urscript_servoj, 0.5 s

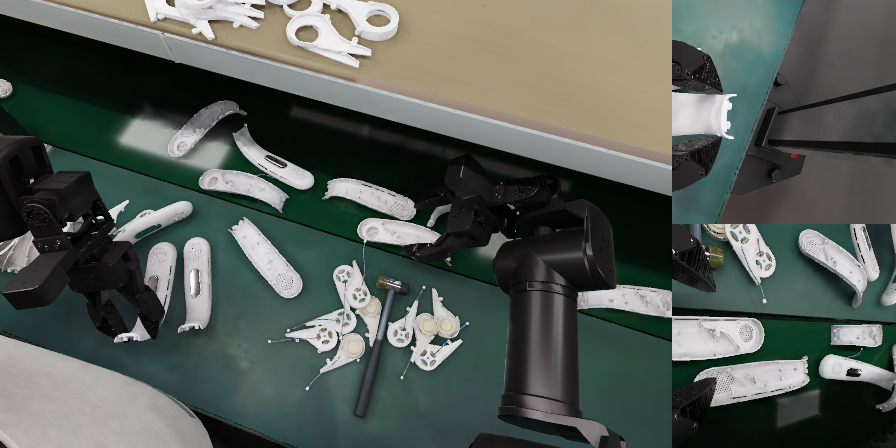R joints -29 -36 21 -70 8 0 85, 473 -236 68, 0 64 -77, 100 0 1, 85. L joints -22 64 -56 -126 -8 -16 -80, 131 126 102, -51 -33 -80, -41 90 -11, 41. Camera 146 -204 759, 38 13 -91, 33 -95 0
servoj([-0.4985, -0.6366, 0.3626, -1.2260, 0.1431, -0.0071, 1.4788]) # right
rq_move(21) # right
servoj([-0.3835, 1.1231, -0.9799, -2.2006, -0.1402, -0.2743, -1.3970]) # left
rq_move(142) # left

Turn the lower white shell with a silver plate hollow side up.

servoj([-0.3113, 0.6820, -0.8518, -1.7598, 0.3300, -0.7388, -1.1466]) # left
rq_move(171) # left
